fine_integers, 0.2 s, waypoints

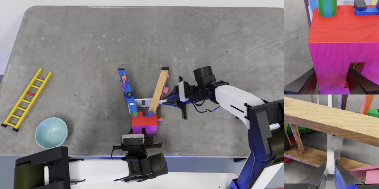R 335 -66 61, -2 83 -55, 100 3 0, 8. L 219 38 62, 86 5 -50, 6 -100 1, 34. Camera 13 15 839, 41 1 -91, 2 -100 0
33460,-6602,6057,-15990,-16445,-8616,763,21917,3772,6228,-27013,-842,-15535,3352

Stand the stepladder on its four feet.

33305,-6426,6052,-15900,-16463,-8577,0,21919,3804,6240,-27044,-827,-15544,0
